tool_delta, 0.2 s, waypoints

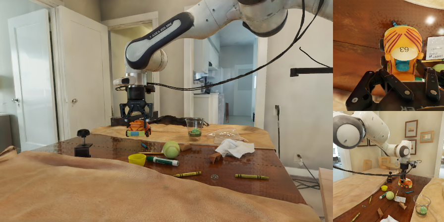R -126 145 771, 0 100 -4, 99 -1 -16, 67. Camera 250, 0 11 99, 100 2 0

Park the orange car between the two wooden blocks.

R498537483501503530460
